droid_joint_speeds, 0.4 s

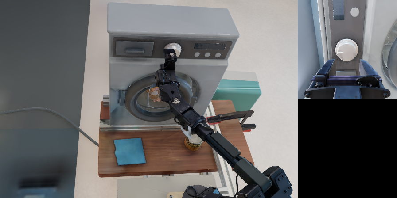R joints 30 -25 34 -101 29 14, 319 100 425, 100 2 -2, -2 -1 -100, 48. Camera -205 246 922, 61 -13 -78, -7 -99 11

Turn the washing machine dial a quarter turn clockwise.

[-0.23, 0.05, -0.04, -0.16, -0.20, 0.15, 0.00]
